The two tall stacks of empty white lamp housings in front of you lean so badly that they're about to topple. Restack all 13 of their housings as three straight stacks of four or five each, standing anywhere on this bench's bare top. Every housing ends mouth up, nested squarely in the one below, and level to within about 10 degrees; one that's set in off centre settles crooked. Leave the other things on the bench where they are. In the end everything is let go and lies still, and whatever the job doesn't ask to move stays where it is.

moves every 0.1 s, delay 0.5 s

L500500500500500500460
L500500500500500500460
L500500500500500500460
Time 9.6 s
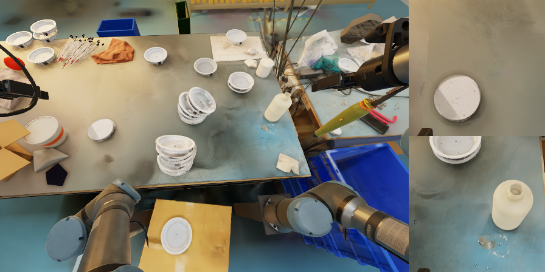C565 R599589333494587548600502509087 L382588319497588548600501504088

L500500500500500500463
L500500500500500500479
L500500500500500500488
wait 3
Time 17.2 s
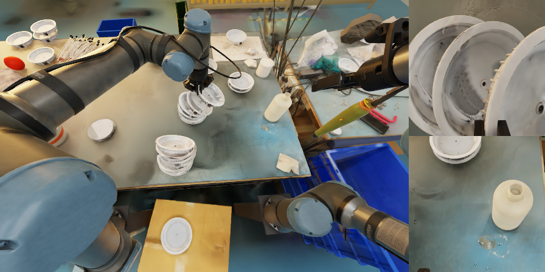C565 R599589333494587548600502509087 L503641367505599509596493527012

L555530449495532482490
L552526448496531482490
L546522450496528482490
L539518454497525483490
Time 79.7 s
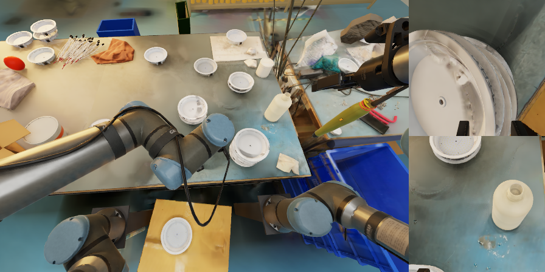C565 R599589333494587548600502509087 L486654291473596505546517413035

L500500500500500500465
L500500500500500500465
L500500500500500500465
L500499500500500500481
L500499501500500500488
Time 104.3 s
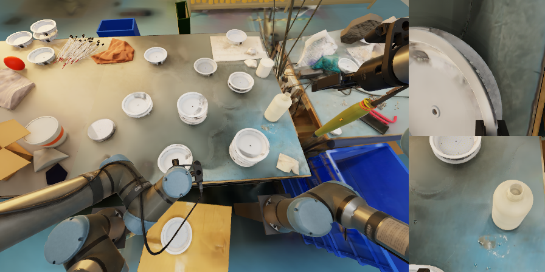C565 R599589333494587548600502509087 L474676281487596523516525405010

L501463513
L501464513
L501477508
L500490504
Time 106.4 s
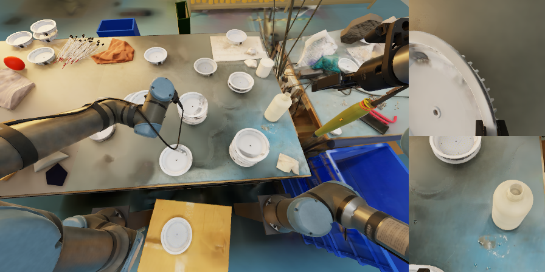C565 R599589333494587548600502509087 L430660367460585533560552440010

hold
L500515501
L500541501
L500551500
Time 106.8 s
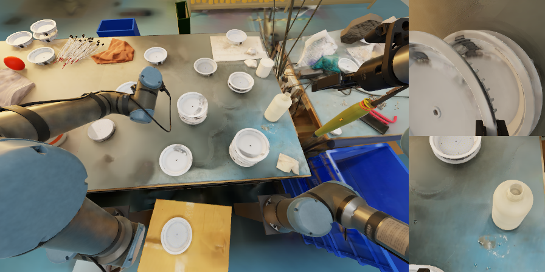C565 R599589333494587548600502509087 L421662374455583533563555445010

L500534499
L500510499
hold
hold
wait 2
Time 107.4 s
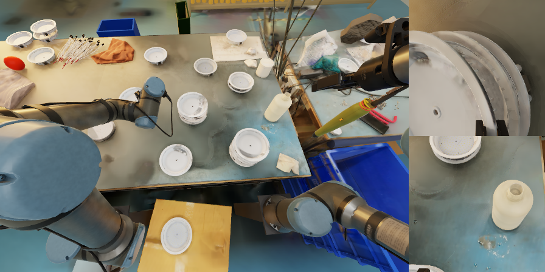C565 R599589333494587548600502509087 L421675374455583533563555445010

L500500500500500500525
L500500500500500500525
L500499500500500500525
L501499500500500500516
L504493497
L507488496
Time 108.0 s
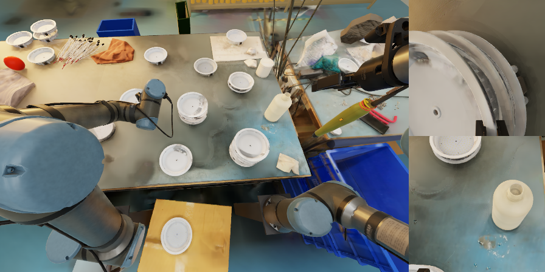C565 R599589333494587548600502509087 L421675374455583533563555445014

L516469489
L524455484
L519463488
L508484496
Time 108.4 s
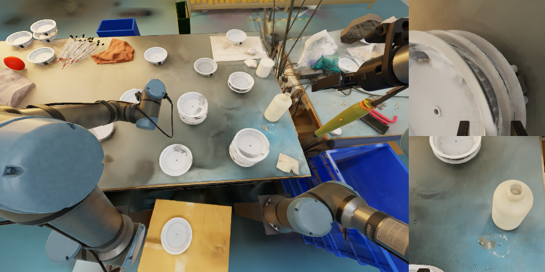C565 R599589333494587548600502509087 L421675374455583532563555445035

hold
hold
hold
L500504498498500499500
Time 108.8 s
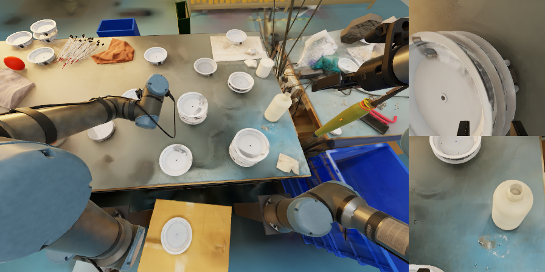C565 R599589333494587548600502509087 L428662369455583533563555445035

L501511491494501496500
L502522480488502492500
L504530469483503488500
L508534458479503484500
L513534449477503480500
L519530442475502476500
L524523438476500473500
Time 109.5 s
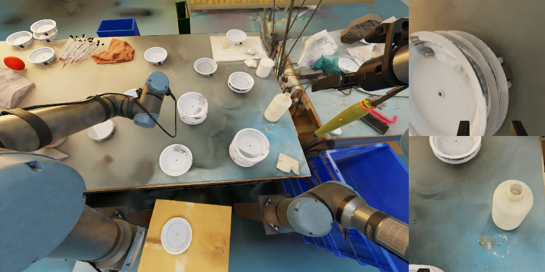C565 R599589333494587548600502509087 L428667365461589525565546439035

L529514438477498471500
L532505441479496471500
L533496449482495472500
L531490458485494475500
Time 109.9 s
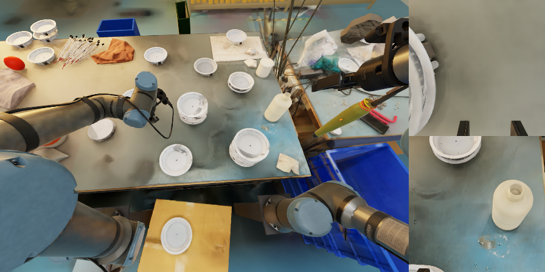C565 R599589333494587548600502509087 L432678349481598501569514429035

L527487468489494478500
L521488477492495483500
L514491486495497489500
L506496494498499496500
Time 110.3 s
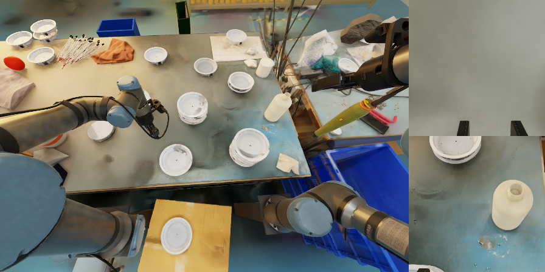C565 R599589333494587548600502509087 L444681325522593471568464436035

L502498498
hold
hold
hold
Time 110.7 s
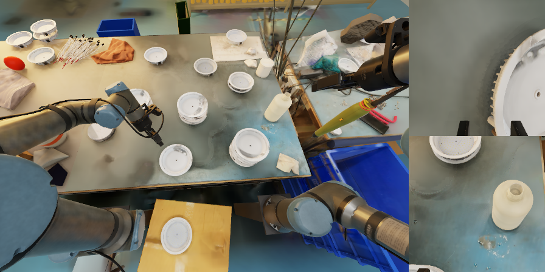C565 R599589333494587548600502509087 L451677318540584464563446444035

hold
L506512495
L517533486
L521542481
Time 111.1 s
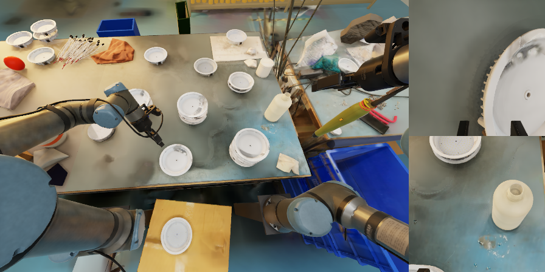C565 R599589333494587548600502509087 L451677317541584464563446444035

L514527487
L504508496
hold
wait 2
L501500500500499500465
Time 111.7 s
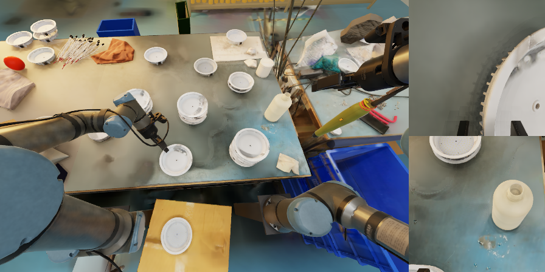C565 R599589333494587548600502509087 L456688312541584464563446444035

L500500500500499500465
L500500500500500500466
L500500500500500500481
L500500500500500500488
L500500500500500500488
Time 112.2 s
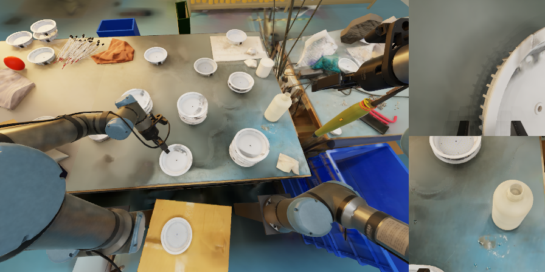C565 R599589333494587548600502509087 L457688312541584464563446445027

L500495500500500500488
L500490500
L500477501
L500468501
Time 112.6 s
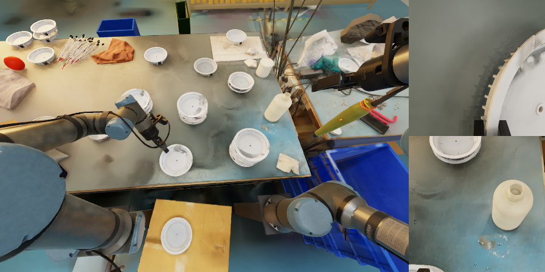C565 R599589333494587548600502509087 L457688312541584464563446445013

L500462501
L500462500
L500476501
L500489501
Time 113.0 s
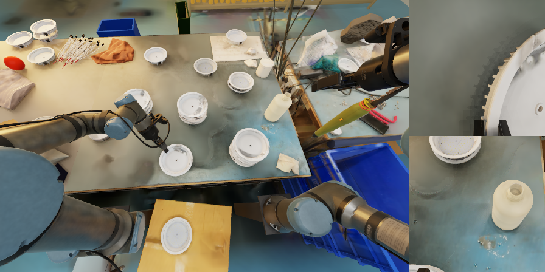C565 R599589333494587548600502509087 L457683312541584464563445445013

hold
hold
L495498512500496500490
L479492543500486500490
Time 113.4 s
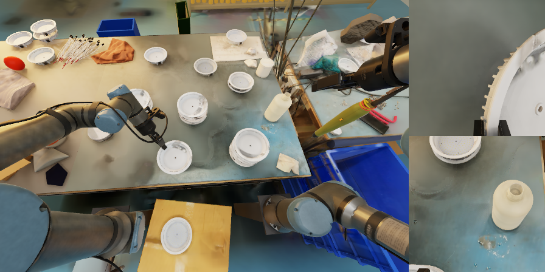C565 R599589333494587548600502509087 L457672312541584464563446445013

L453483583500472500490
L422476614501460500490
L394472624501454500490
L424482580500469500490
L415482571500470499490
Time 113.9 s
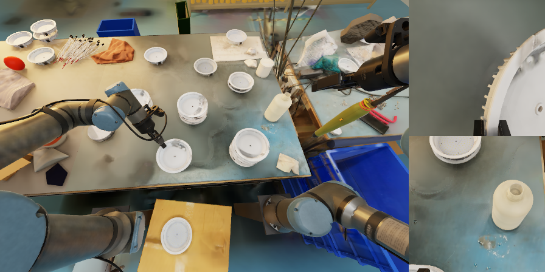C565 R599589333494587548600502509087 L455671317543584466566446448013

L404481564500468498490
L413483556500473498490
L432488536500480498490
L455493521500487498490
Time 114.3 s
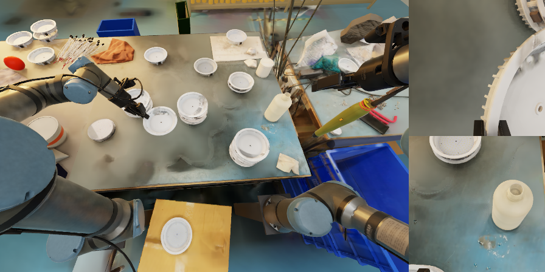C565 R599589333494587548600502509087 L422661359553584493583446488013

L460493518500488499490
L491499504500497499490
hold
hold
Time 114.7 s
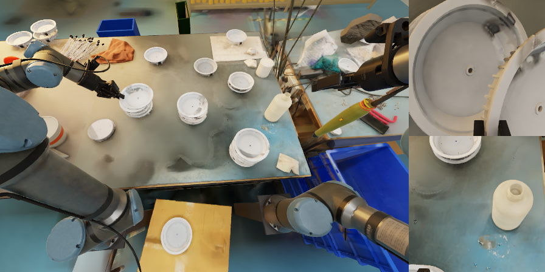C565 R599589333494587548600502509087 L398657376555583508583445510013

hold
hold
L500515500
L501541500
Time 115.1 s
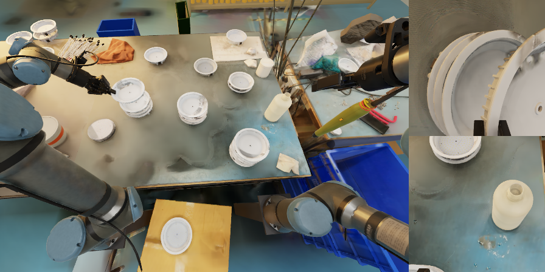C565 R599589333494587548600502509087 L388655381555583514580444519013

L502551499
L502533499
L501509500
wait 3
L501500500500500500523
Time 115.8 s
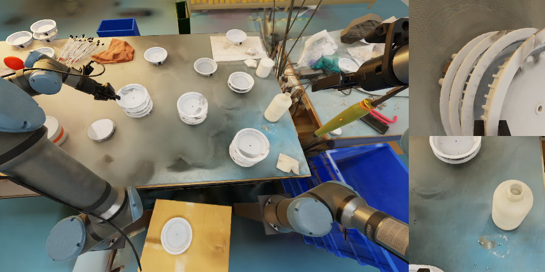C565 R599589333494587548600502509087 L388669381555583514580444519013

L500500500500500500523
L500499500500500500523
L499499500500500500514
L496493499
L492488498
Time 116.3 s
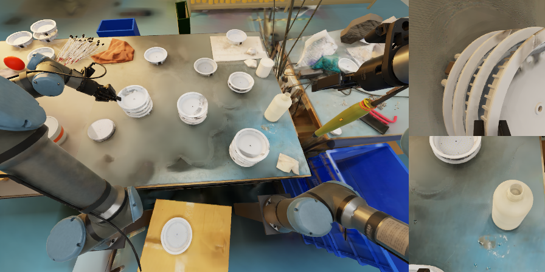C565 R599589333494587548600502509087 L389668381555583514580444519013

L480470494
L470456492
L464445491
L465446491
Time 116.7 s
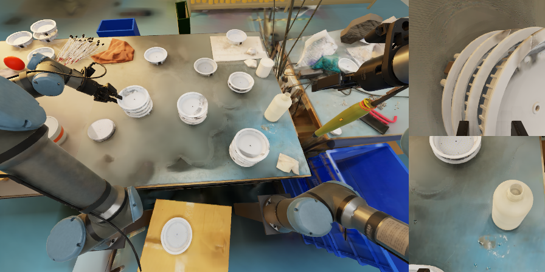C565 R599589333494587548600502509087 L388668381555582513580443519036

L478466494
L490485497
hold
hold
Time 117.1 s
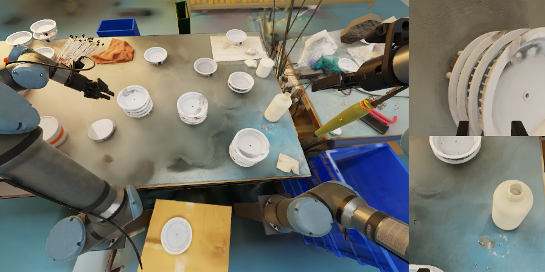C565 R599589333494587548600502509087 L379655378555582513580443519036

hold
hold
hold
hold
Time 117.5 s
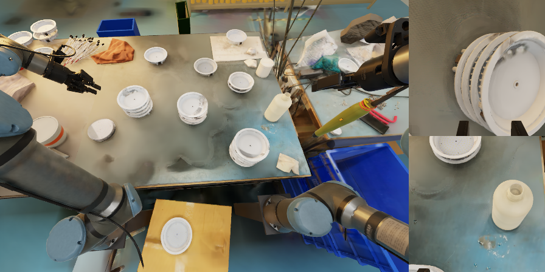C565 R599589333494587548600502509087 L374646377555582514580443519036

hold
hold
hold
hold
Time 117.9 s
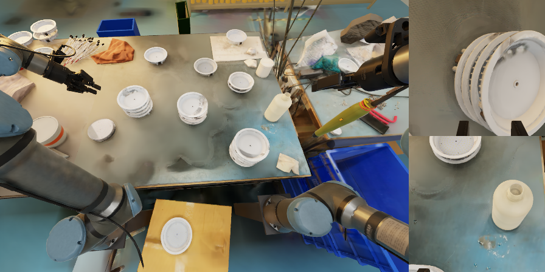C565 R599589333494587548600502509087 L374646377555582514580443519036

hold
hold
hold
hold
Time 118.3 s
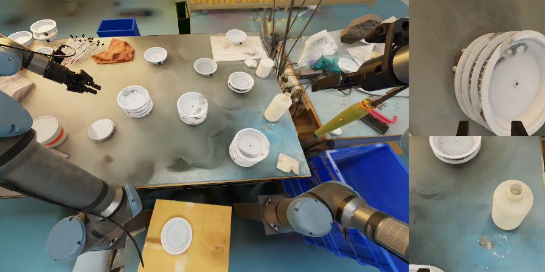C565 R599589333494587548600502509087 L374646377555582514580443519036

done
